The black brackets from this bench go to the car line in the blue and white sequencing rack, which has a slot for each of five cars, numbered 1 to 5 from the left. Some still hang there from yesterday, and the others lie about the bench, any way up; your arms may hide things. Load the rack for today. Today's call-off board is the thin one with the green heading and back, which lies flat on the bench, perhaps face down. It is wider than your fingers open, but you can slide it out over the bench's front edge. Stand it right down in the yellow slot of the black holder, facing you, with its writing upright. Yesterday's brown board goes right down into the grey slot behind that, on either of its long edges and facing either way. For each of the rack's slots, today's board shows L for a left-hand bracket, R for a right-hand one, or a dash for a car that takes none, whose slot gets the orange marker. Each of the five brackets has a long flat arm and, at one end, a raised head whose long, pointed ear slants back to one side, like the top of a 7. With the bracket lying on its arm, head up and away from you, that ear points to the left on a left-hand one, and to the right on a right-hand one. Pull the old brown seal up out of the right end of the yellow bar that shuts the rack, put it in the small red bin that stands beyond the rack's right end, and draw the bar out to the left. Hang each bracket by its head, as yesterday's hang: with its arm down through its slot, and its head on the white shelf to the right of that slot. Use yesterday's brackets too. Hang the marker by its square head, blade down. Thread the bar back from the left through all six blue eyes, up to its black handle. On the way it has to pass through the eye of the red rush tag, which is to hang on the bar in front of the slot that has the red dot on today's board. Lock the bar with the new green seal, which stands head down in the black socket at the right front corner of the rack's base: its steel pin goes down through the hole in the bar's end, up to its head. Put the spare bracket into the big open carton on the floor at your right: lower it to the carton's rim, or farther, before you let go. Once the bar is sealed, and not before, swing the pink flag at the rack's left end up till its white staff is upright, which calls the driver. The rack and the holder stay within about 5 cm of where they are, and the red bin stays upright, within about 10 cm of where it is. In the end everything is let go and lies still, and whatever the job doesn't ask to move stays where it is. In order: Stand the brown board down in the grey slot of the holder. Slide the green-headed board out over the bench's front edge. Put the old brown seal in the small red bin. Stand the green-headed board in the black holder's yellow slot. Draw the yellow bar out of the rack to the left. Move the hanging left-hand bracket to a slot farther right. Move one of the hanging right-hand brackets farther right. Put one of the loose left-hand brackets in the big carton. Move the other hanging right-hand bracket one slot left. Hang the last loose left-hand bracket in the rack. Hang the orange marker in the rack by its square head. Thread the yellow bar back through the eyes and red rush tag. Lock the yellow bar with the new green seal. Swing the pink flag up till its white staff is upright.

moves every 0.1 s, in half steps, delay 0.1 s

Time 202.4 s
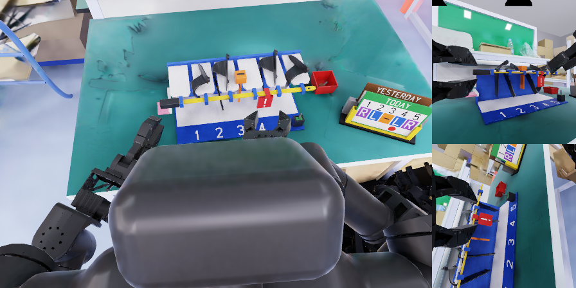C560 R539656361525545585404523516054e595648273 L465660358538499592501600501030e415651218

R585514512489490515500
R585512516493486511500
R571528517499484510500
R561546518503484512500
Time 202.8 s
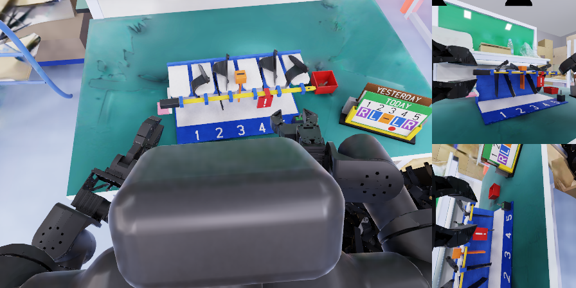C560 R553658364512553584401514505054e602646261 L465660358538499592501600501030e415651218

R557560512501484512500
R542542505500492506500
R539544511500492504500
R534550524503486510500
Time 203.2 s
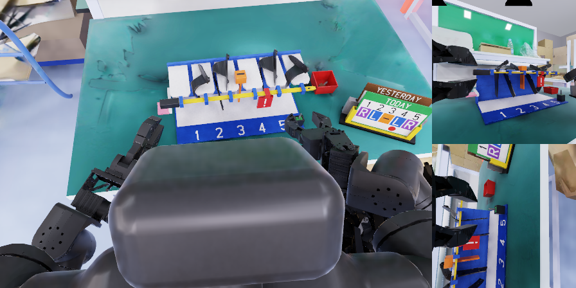C560 R561667367498552586400506494054e613638248 L465660358538499592501600501030e415651218

R546558523501488510500
R529536510500494504500
R515524519
R500518530
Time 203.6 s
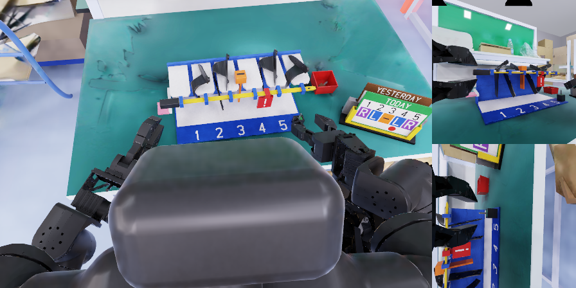C560 R567676371489550586401501487054e616634244 L465660358538499592501600501030e415651218

R500516532500498502500
R498510526
R502510522
R497506520
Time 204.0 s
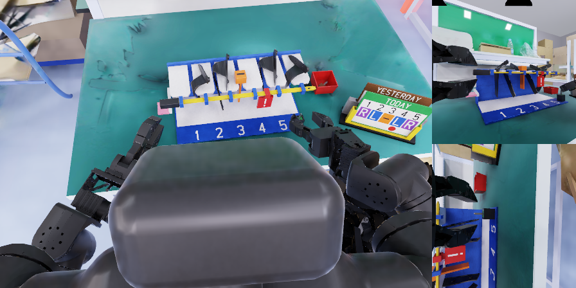C560 R567679376488550585401500486054e616636248 L465660358538499592501600501030e415651218

R497504516
R497504514
R499504514
R499502514
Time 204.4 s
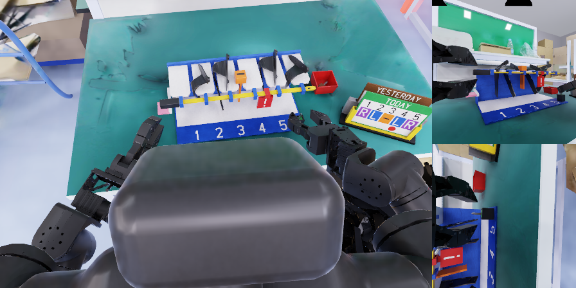C560 R566681379488550585401500486054e615637250 L465660358538499592501600501030e415651218

R499502514
R499502510
R500500506
R500498502
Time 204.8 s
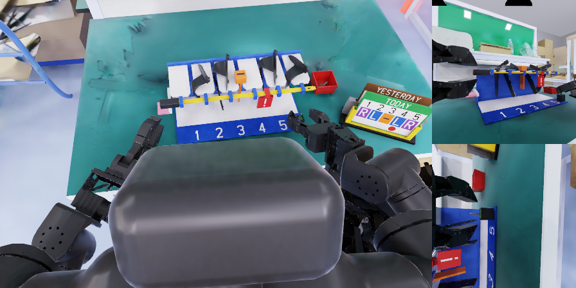C560 R566682380488550585401500486054e614638252 L465660358538499592501600501030e415651218

hold
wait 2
R500498502500500500460
R500498502500500500460
R500498502500500500460
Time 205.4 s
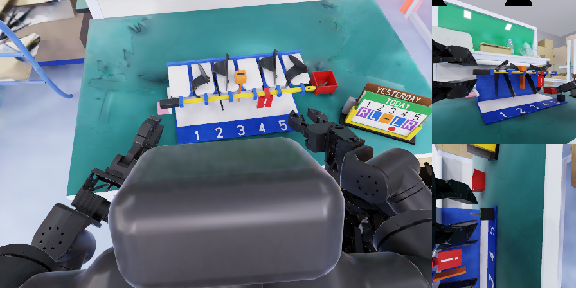C560 R566681381488550586401500486036e614638252 L465660358538499592501600501030e415651218

R500500500500500500473
R500500500500500500485
R500500500500500500495
R500500500500500500495
